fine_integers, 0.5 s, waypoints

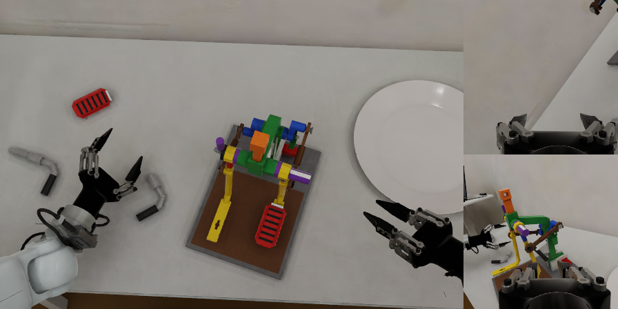R 431 -214 221, 58 72 -37, 72 -67 -17, 34. L 579 251 85, 94 -31 -14, -31 -61 -73, 89. Camera 113 -1 1092, 42 3 -91, 8 -100 0
43114,-21381,22111,-20715,-7704,-12900,3421,57893,25065,8459,-18115,11607,-18052,8876

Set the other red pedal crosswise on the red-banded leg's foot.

43114,-21410,22082,-20735,-7681,-12883,3506,61200,28960,6441,-21343,3682,-17923,8940
